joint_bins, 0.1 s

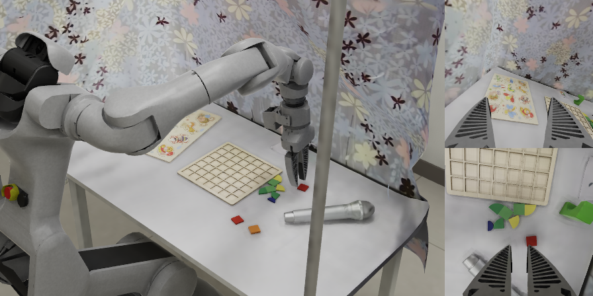R joints 36 -18 -140 -65 44 -24 59, 608 -221 54, 2 -12 -99, 99 11 1, 31. L joints 140 -18 -9 -167 -16 31 -10, 360 267 171, 93 2 -36, 14 -94 31, 119. Camera -683 -1147 1235, 60 57 -57, 69 -73 0

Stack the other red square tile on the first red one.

124 131 128 137 125 134 131 67 128 128 128 128 128 128 128 253
